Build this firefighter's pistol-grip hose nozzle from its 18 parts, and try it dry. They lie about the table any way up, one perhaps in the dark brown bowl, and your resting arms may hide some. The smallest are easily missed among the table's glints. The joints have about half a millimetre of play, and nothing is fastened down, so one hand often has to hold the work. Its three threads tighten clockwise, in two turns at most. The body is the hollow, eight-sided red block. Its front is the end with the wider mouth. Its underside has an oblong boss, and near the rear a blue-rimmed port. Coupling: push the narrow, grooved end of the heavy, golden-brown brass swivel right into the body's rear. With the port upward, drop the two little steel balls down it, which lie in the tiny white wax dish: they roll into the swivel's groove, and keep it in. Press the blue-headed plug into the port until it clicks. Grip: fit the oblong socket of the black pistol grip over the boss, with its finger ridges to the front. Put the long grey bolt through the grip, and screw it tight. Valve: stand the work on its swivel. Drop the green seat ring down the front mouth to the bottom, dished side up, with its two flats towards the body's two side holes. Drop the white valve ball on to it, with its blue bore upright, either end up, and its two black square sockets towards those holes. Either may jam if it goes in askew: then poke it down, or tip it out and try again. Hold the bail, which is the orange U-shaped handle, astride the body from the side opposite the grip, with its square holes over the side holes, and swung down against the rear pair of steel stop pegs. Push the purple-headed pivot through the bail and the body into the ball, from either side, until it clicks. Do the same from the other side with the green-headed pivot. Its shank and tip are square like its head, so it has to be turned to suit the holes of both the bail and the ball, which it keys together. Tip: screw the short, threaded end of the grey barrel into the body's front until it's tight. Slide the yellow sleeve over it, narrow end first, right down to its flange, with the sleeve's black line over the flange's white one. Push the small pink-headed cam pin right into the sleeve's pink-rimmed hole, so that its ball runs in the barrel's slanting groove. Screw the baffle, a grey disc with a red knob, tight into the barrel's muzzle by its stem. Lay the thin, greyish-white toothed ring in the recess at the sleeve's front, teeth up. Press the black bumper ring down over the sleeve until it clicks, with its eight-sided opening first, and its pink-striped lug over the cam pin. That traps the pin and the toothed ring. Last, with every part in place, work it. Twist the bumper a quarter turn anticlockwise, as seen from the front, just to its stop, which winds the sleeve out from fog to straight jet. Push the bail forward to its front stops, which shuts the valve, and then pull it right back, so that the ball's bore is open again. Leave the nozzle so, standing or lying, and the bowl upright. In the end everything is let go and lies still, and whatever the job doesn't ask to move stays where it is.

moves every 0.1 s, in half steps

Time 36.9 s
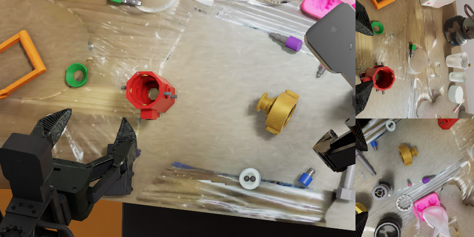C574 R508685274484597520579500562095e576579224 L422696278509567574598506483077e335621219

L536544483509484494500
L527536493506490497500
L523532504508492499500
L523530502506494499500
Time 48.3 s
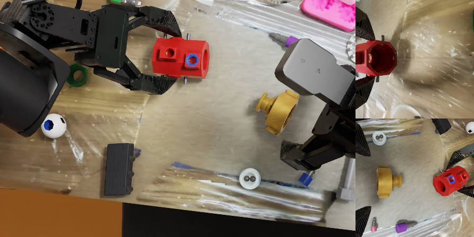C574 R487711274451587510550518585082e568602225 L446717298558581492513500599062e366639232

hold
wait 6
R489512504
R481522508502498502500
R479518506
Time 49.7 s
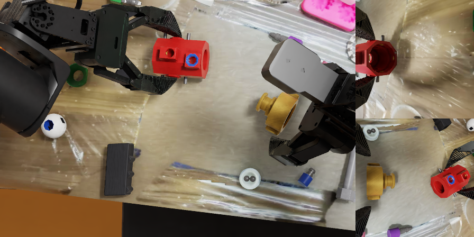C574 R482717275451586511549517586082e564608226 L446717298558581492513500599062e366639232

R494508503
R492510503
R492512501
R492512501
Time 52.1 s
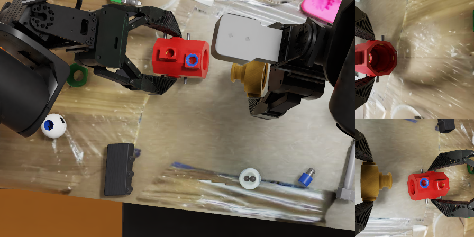C574 R472716290453588506519504598066e556614239 L446717298558581492513500599062e366639232

R471510522502492500490
R469510520504494501490
R475506517504496501490
R478504514502496502490
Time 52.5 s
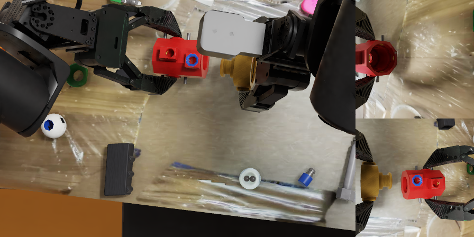C574 R467719293453588505515502599066e552616243 L446717298558581492513500599062e366639232

R482502513
R482502513502496502490
R484502511
R484502511502496500490
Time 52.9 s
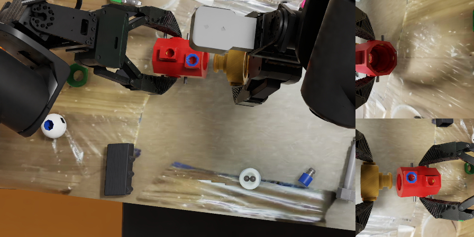C574 R465719295453588505513502599066e550617245 L446717298558581492513500599062e366639232

R487502506
R492502503
hold
hold
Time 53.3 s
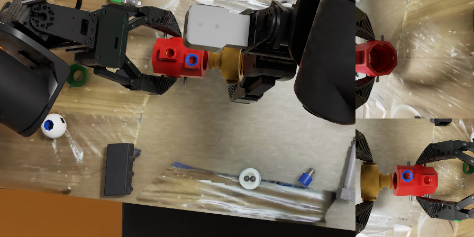C574 R463719296453588505512501599066e549618246 L446717298558581492513500599062e366639232

hold
R496502499
R490500500500502500490
R486500501
R486500499
R486500499
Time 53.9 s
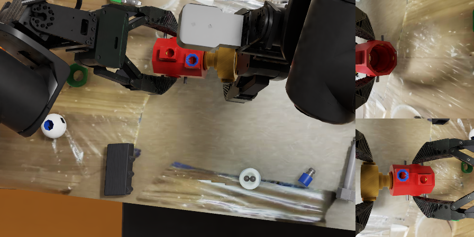C574 R461719296453588505512501599066e547619246 L446717298558581492513500599062e366639232

R486500499
R486500501
R486500501
R484500499
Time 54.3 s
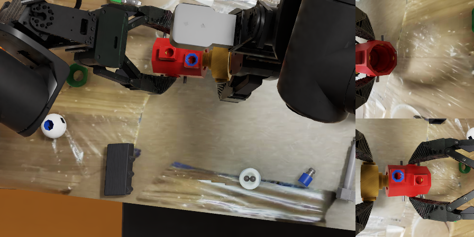C574 R459719296453588505512501599066e546620247 L446717298558581493513500599062e366639232

R484502501
R482502501
R482502501
R486500499 L504498499
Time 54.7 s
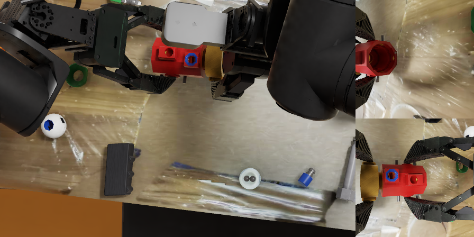C574 R457719297453588505513501599066e544620248 L445717298558581493513500599062e366639232

R500500500 L500500500
R500500500 L500500500
hold
hold
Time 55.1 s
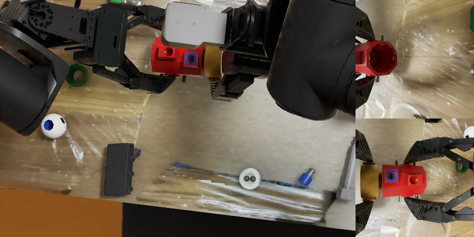C574 R457719297453588505512501599066e544620248 L445717298558581493513500599062e366639232

hold
R500500500500500498490
R500500500499500496490
R494498499 L502500500
R490498500 L504498499
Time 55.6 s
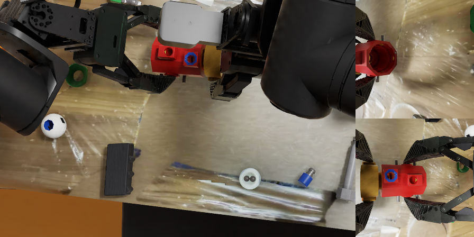C574 R457719297455589505513501599066e543621249 L445717298558581493513500599062e366639232

R486498501 L504498497
R486498501 L506498497
R486496501 L508496497
R484496501 L508496497
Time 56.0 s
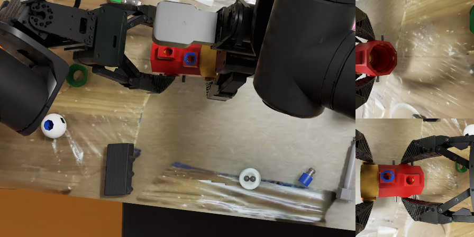C574 R455719297455589505513501599066e542621250 L445717298557582493513500599062e366639232

R486496501 L509496496
R486496501 L509496496
R492498499 L508498497
R498500498 L504500499
R502500500 L504500499
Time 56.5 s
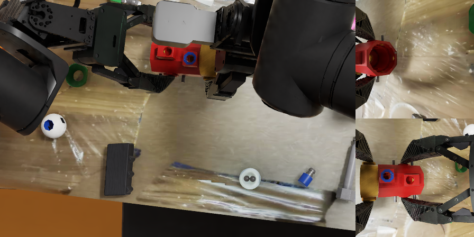C574 R455719297455589505513501599066e542621250 L445717299557582493513500599062e366639232

hold
hold
hold
hold
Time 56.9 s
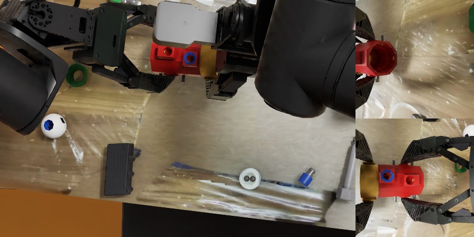C574 R455719297455589505512501599066e542621250 L445717299557582493513500599062e366639232

R500500498500502500516 L502500498500500500516
R500500498500502500516 L502500498500500500516
R500500498500500500515 L502500500500500500514
R500500500500500500507 L503498504500498500507
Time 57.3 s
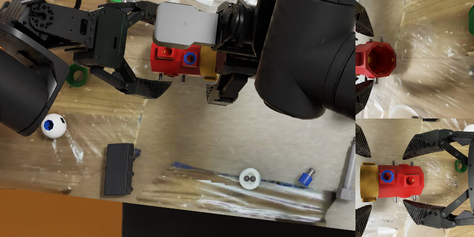C574 R455720297455589505513501599080e543621249 L445718298557582492513500599076e366639232

L503496504
L505494503
L507494503
L507494503
L507494503
L507494503
L507494503
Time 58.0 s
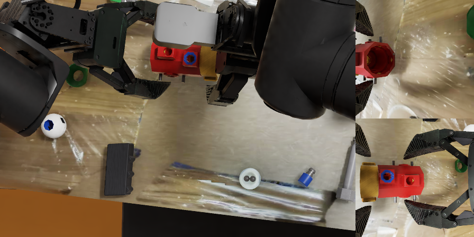C574 R455720297455589505513501599081e543621249 L445718298557582492513500599076e366639232

L507494503
L505496503
L502498502
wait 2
R510478500 L485476505
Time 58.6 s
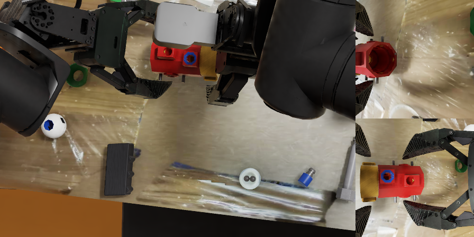C574 R455719297455589505513501599081e543621249 L445717298557582492513500599076e366639231

R522456498 L471454505
R528444495500500500493 L457444508508508501500
R531444490502500498493 L458446504513516502500
R524454467501502492474 L465458500516522501500
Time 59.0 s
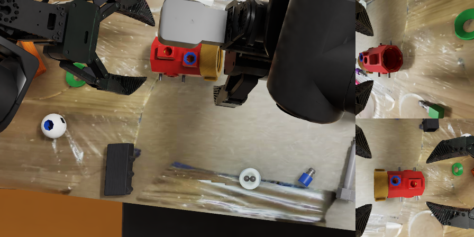C574 R461710294457590505514501599074e549617248 L438707299556582493520494598076e359637231

R521462447497504486477 L475468498519524503500
R508472446496502491482 L481482497515520503500e459478512
R506482442497504484477 L485484497515522503500e461476517
R510490433496508476482 L484482499519526503500
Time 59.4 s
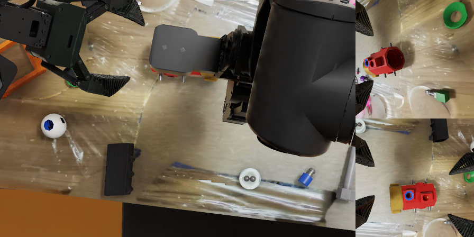C574 R466705283469595505518501598047e549617246 L435703298554584494536484592076e351633232

R491488439495504485487 L486484503516520501500
R491494441495506485481 L486488501517522503500
R500500433496508476484 L487486498519526503500
R485498444495504485488 L490488502513518502500
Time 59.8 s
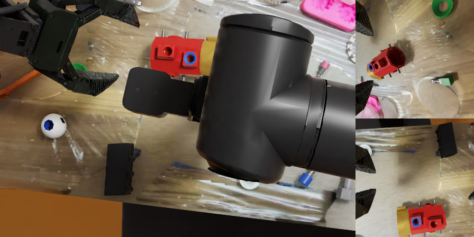C574 R465705271480598502523503597027e542622247 L432700297552585495550474583076e346629234

R506500454498506478489e460488568 L490490502513518504500
R510502443497508472492e448498560 L490490500517524503500
R509504437497508472495e449506544 L490490502517520503500
R510518433495508474500e454510527 L488492502515518503500
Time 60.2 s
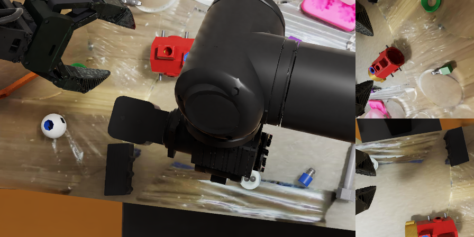C574 R466707262492600501527501596018e537622254 L431698297550586497561467572076e343627235

R512532431496508476500e462514513 L492490499516522501500
R511540437497504482500 L490492502514522501500
R506524464499500492500 L488490500517524503500
R499508486e498486523 L488490500523530504500
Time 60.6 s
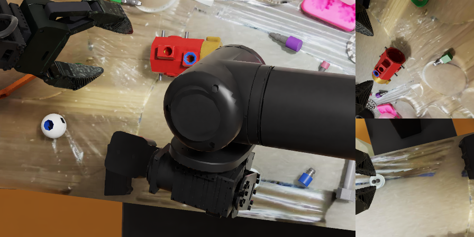C574 R467712252502600499530500595018e532624255 L429697297549587499572460556076e340624237

Re500476535 L488488500523532504500
R505498507 L488488500523532504500
R505498505 L488488502523532504500
L487488498523532504500
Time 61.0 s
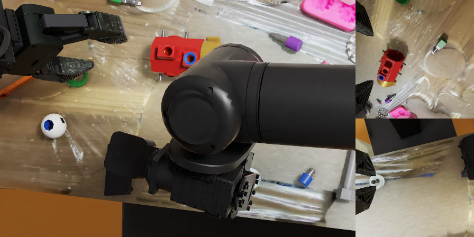C574 R467712252502600500530500595018e533621259 L427695296547588502584455531076e337620239

Re499478527 L488488500523532502500
Re498474533 L488488500523532502500
R505498507 L488490500523532504500
R501498504 L487488498523532504500
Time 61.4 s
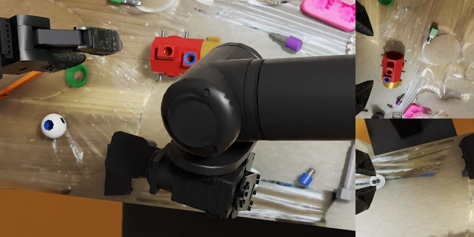C574 R467712252502600500530500595018e533618263 L425693296546588506588453503076e334617241

L489488498523532502500
Re497488517 L488488500523532502500
Re497486519 L488490500523532504500
R501498504 L488488500523532504500
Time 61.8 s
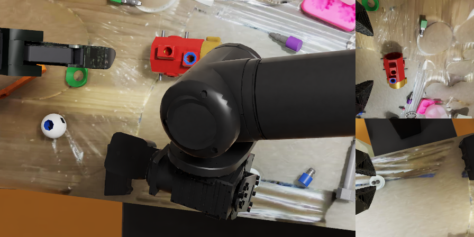C574 R467712252502600500530500595018e532617265 L423691296547588510587456476077e332613242

L489488496523532502500
L487488498523532502500
L487490496523532504500
L487488498523532504500
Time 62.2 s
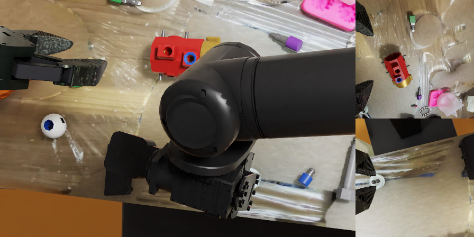C574 R467712252502600500530499595018e532616265 L421689295548586514579464450077e329609242

Re498490513 L489488494521532502500
Re496490513 L487490496521532502500
L485490495523532504500
L484490493523532504500
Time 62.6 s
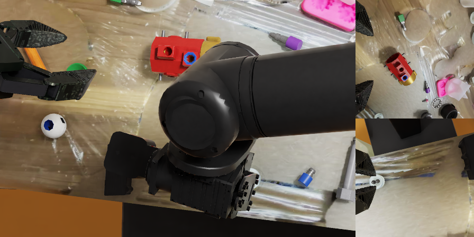C574 R467712252502600500530500595018e532615267 L419687295550585517565476428077e325604241

L486490490521532502500
L486492488521532502500
L482494489521532502500
L481496487519532503500
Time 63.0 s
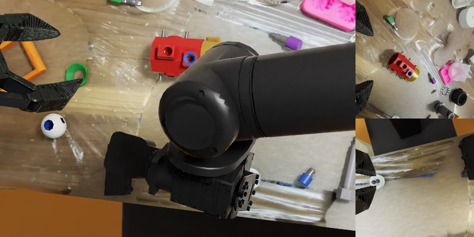C574 R467712252502600500530500595018e532615267 L416685294553583518546489412077e321597239

L486500488511520504500
L490504490507512503500
L489504494506512501500
L484508491506514501500
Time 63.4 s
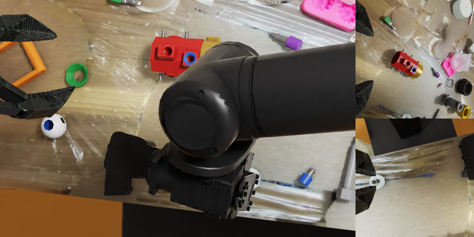C574 R467712252502600500530500595018e532615267 L414685293555582517536496407077e319593237

L482510493509514502500
L482510493507510503500
L489508494
Re498494509 L493504497
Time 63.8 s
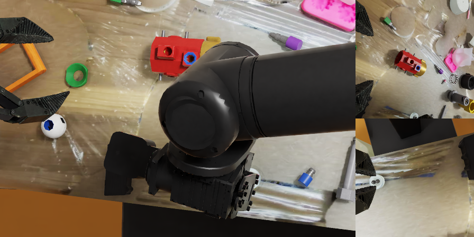C574 R467712252502600500530500595018e532615267 L412687292555582517531500405077e318591236

Re498494509 L496502499
L496502499
hold
hold
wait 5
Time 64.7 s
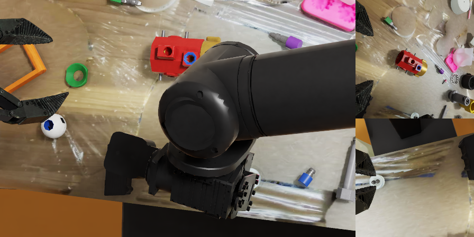C574 R467712252502600500530500595018e532614268 L412687292555582517531500405077e318591236

hold
R502510500
R504520499
R506522499
R506514497
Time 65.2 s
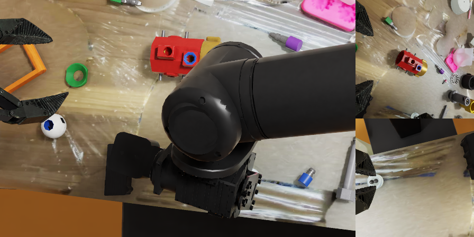C574 R468714252502600500530500595018e532615267 L412687292555582517531500405077e318591236

R502514498
R502516500
R502518498
R502518500
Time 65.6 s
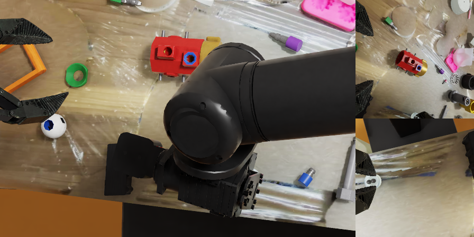C574 R468717252502600500530500595018e531615267 L412687292555582517531500405077e318591236

R502512498
R502506498498500498481
R502502498498500498481
R502502500500500500488
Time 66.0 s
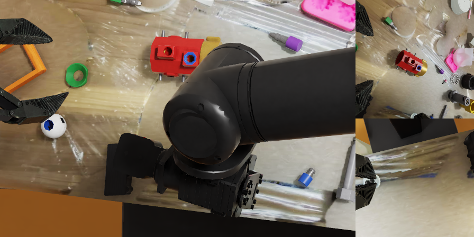C574 R467718252502600499530501596007e531616267 L412687292555582517531500405077e318591236

R503502504502500500493
R502500502500500500493
R504500499500500500493
R504502501
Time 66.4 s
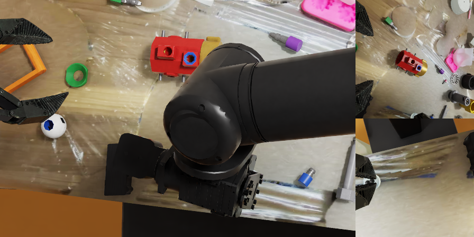C574 R467718252502600499530501596007e531616266 L412687292555582517531500405077e318591236

R505502503
hold
hold
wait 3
R500478500
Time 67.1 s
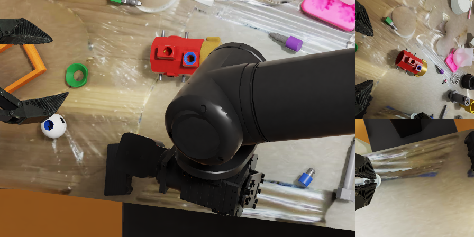C574 R468718252502600499530500596007e531615267 L412687292555582517531500405077e318591236

R498454502
R484436534501498506493
R473430564504496511493
R468442579507496515493
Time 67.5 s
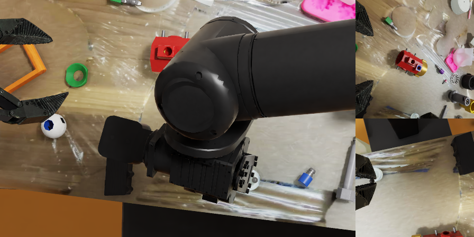C574 R465707258497600499528501596007e533610270 L412687292555582517531500405077e318591236

R471458575505494517493
R476470566505494517493
R476474568508494519493
R474478570506492521493
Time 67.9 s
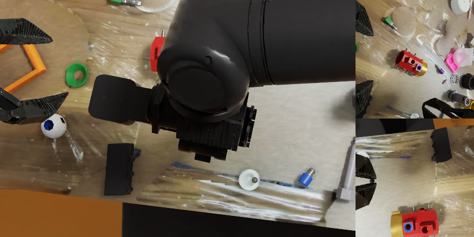C574 R459701271484599502522502597007e537604272 L412687292555582517531500405077e318591236

R476480566506494519493e524462508
R476486568508494519493
R478492565506492519493
R483494560505494515493
